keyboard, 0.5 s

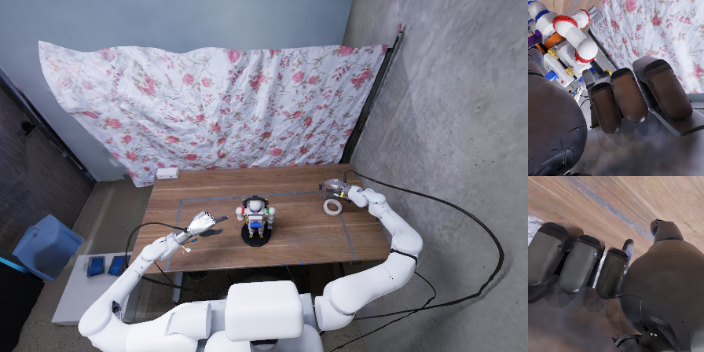R 345 1079 778, -23 97 9, 5 11 -99, 31, tips -46 -135 236, -45 -176 240, -20 -140 138, -1 -142 133, 16 -149 128. L -198 1023 559, 41 72 56, 38 -69 61, 52, tips -90 132 214, -90 197 219, -43 152 124, -25 150 119, -8 162 111. Camera 1284, 1 76 65, 100 -1 0

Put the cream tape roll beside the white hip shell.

R> d48 f52 s3 k2 e8 l5 z2 L> a10 r6 w2 k5 e1 l11 z2
